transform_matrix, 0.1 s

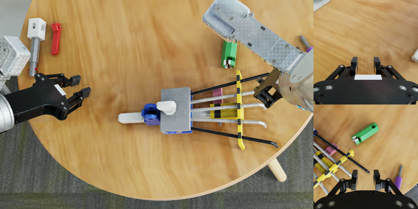R 554 -162 64, 40 32 -86, 76 -64 12, 25. L 543 169 39, 52 -47 -71, -69 -72 -3, 24. Camera 309 -208 715, 28 31 -91, 10 -95 -29
right matrix: 0.511 0.761 0.400 0.554 0.699 -0.638 0.322 -0.162 0.500 0.115 -0.858 0.064; gripper: 0.025
left matrix: 0.496 -0.693 0.523 0.543 -0.508 -0.720 -0.472 0.169 0.704 -0.032 -0.709 0.039; gripper: 0.024

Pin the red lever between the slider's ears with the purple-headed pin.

right matrix: 0.586 0.655 0.476 0.559 0.581 -0.750 0.316 -0.191 0.564 0.091 -0.821 0.053; gripper: 0.027
left matrix: 0.560 -0.564 0.607 0.553 -0.420 -0.825 -0.379 0.181 0.714 -0.043 -0.699 0.038; gripper: 0.025
